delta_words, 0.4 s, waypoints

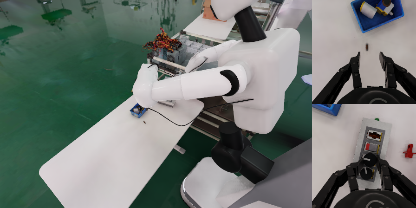R 99 908 994, -46 88 10, 20 0 98, 28. L -88 856 765, -12 97 23, 82 -3 57, 43. Camera 997, 0 71 70, 100 0 0

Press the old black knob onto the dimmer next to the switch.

R right 2 down 7 near 1 tipaway 0 close 16 L open 1
